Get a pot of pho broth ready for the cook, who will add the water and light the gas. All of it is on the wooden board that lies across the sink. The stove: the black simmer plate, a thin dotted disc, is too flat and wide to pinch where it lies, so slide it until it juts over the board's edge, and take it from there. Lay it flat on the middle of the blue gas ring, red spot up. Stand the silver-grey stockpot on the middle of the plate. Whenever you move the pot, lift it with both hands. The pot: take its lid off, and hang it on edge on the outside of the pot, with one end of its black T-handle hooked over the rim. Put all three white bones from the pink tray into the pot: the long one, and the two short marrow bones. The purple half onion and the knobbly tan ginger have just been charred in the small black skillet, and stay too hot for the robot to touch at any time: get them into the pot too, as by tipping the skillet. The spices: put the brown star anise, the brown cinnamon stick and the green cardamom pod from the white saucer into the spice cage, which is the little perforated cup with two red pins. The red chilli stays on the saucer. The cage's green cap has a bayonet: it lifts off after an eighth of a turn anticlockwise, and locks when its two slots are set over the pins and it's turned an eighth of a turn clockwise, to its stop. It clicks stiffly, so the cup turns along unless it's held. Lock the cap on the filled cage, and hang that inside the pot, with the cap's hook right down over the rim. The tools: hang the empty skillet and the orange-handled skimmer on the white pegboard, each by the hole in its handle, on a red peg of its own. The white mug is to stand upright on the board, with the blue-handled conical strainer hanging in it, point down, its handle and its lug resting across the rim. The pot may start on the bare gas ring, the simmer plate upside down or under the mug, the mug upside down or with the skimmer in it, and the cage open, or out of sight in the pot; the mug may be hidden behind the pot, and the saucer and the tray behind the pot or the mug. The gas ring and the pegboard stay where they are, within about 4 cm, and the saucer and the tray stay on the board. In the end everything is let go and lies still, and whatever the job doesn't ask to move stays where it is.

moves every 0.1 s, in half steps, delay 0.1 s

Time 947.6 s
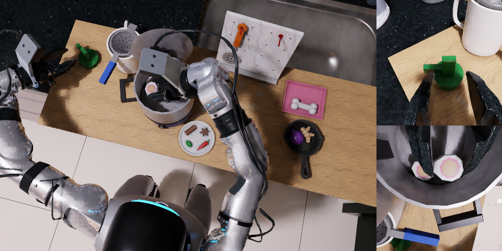C576 R472675316424565508511500599032e525652273 L421687345570536562566499425036e409658276

R485520500497500505490
R485518500
R487508499
R493502498
R495498497
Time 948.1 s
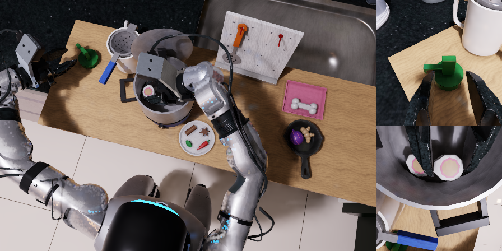C576 R471680316424565508510500599032e525655274 L421687345570536562566499425036e409658276

R495498497
R498498499497500505514
R498498499497502505508
R496496499497502505505
R498496499497502505500
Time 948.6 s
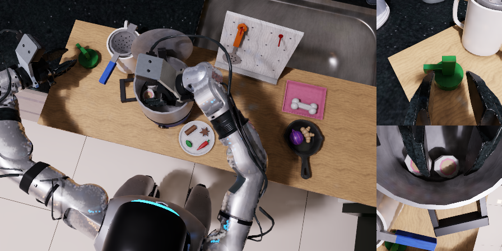C576 R470680316424565508510499600040e525655274 L421687345570536562566499425036e409658276

R498496501497502505500
R498494499497500505500
R498494501497500505500
R498496499497500505500
R496496501
R496496499
